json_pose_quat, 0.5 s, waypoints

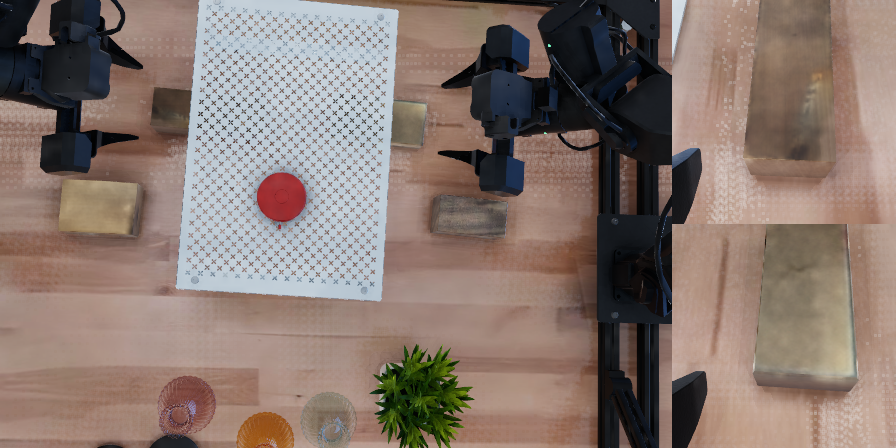R 182 -197 67, 2 70 -71, 100 -4 0, 79. L 183 179 79, 0 -70 -72, -100 1 -1, 79. Camera -4 1 846, 7 -8 -99, 3 -100 8
{"right": {"position": [0.182, -0.197, 0.067], "rotation": [0.263, -0.667, -0.642, -0.271], "gripper": 0.079}, "left": {"position": [0.183, 0.179, 0.079], "rotation": [0.266, 0.650, -0.660, 0.267], "gripper": 0.079}}

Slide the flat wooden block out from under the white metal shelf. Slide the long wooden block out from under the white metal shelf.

{"right": {"position": [0.185, -0.160, 0.030], "rotation": [0.208, -0.690, -0.657, -0.222]}, "left": {"position": [0.186, 0.146, 0.036], "rotation": [0.235, 0.650, -0.687, 0.223], "gripper": 0.073}}
